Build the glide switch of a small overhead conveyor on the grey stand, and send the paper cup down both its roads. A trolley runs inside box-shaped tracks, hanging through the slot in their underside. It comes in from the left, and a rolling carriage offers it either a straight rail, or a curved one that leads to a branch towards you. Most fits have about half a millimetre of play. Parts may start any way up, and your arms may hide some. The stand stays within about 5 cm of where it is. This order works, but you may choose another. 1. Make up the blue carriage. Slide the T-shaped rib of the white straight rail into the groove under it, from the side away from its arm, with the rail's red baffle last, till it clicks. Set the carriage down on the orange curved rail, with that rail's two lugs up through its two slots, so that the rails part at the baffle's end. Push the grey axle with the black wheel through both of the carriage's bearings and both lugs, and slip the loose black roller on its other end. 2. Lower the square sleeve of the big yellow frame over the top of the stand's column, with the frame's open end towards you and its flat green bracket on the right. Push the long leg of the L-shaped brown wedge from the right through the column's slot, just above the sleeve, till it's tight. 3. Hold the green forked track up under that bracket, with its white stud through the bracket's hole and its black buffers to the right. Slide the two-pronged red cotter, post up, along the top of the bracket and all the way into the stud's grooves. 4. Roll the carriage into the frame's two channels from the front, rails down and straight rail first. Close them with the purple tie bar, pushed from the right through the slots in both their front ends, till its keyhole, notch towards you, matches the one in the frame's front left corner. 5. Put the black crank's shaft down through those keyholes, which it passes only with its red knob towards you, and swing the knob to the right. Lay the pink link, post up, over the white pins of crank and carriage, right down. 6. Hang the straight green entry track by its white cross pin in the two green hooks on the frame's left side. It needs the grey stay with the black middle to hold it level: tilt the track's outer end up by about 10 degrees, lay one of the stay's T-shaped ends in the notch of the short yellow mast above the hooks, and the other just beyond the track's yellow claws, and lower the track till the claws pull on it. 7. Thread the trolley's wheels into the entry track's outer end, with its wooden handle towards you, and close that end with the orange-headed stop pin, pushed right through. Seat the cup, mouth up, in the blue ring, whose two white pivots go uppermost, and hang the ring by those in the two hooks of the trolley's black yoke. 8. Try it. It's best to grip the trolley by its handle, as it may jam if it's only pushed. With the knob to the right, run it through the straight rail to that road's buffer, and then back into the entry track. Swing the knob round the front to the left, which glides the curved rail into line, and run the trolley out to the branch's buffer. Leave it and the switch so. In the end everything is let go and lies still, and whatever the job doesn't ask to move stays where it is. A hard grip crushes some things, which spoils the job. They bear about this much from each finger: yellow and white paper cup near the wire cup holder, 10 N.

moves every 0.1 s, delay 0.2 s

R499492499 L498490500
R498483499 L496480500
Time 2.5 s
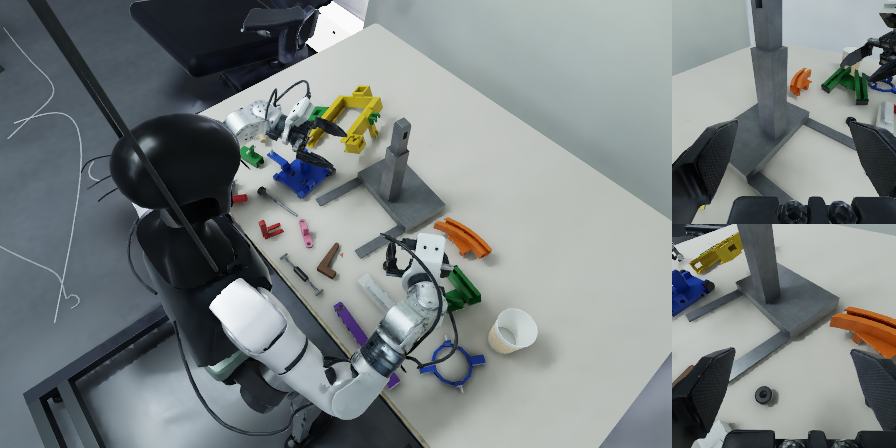C559 R540680347507541591599507489082e505669278 L504667395592520467466500406082e426672387

R506479483496505500500 L478478510498493505500
R514480468493509501500 L462481519497487510500
R520483453489513502500 L448491524497483516500
R520483448487515504500 L445496521496483518500
R520484445485516504483 L442500520497482520483
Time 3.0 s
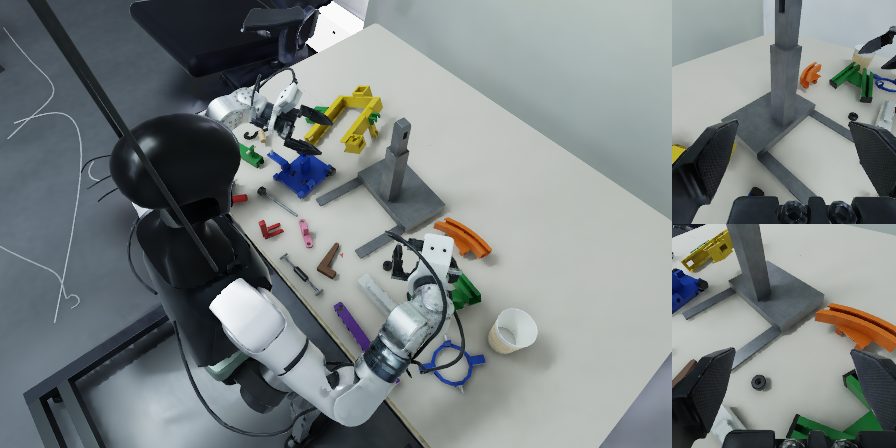C559 R544674338515549586598506479082e506663274 L492663402593532479480494402082e419667388

R519487444484517503483 L442503519497482520483
R520490442484518504490 L442505520498482520490
R520489442484518503500 L442505520498482520500
R519487452487515502500 L441502521499481520500
R515490462490512502500 L440502523499480520500
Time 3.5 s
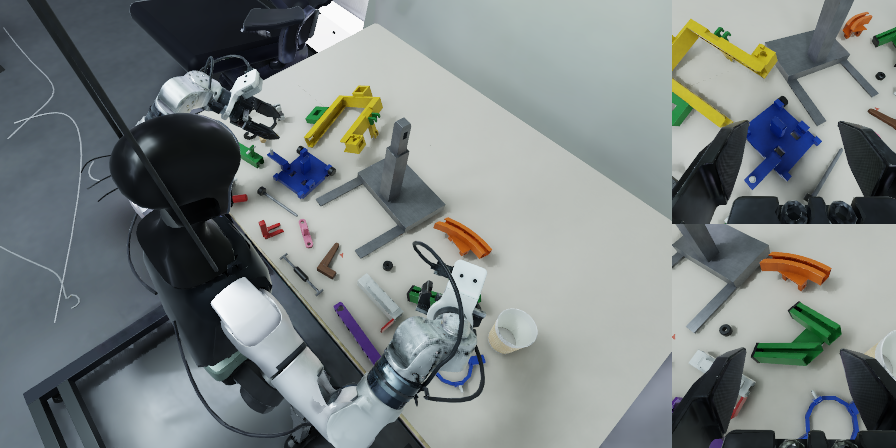C559 R552669313530570564590501456066e506651266 L466667412580561501511487401066e404657387

R509493478495507501500 L450498521500483517500
R505496488497504500500 L461495518500485513500
R502498496 L478495512500491507500
R502498497 L489496507500495502500
R502499497 L496497505
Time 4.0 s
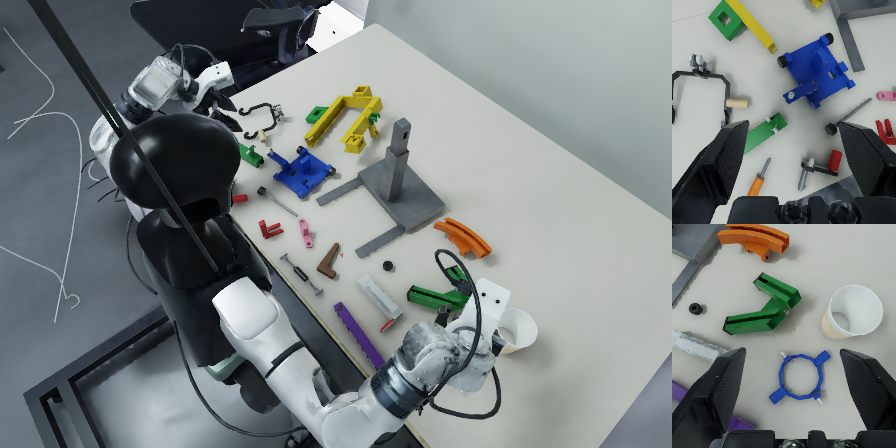C559 R555666304535576555586498449066e505644264 L447668418560579514534492406066e397648384

R502499497 L497498504
R502499497 L496500504
R501499498 L497500503
L498499503
L499499501
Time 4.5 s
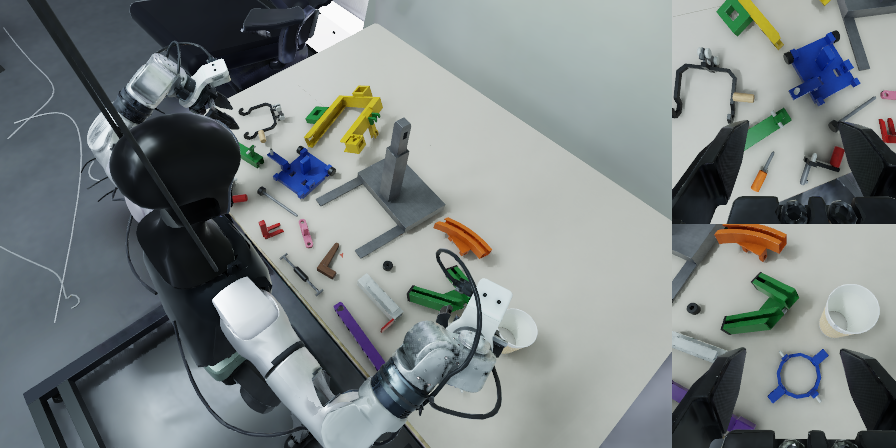C559 R556666304535576554585498448066e506643264 L446667419560579515535492407066e396647384

hold
hold
hold
hold
R495501513502498501500
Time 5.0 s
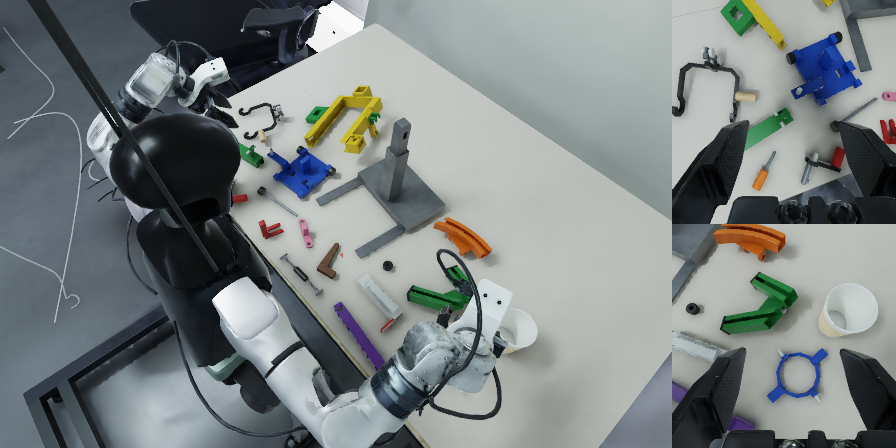C559 R556666304535576554585498447066e506644264 L446667419560578516536492407066e396647384

R489502525503496502500
R477505543503491504500
R469509551501488507500
R463512555500486508500
R462514554498485508500
R460516553498485509500e516502528
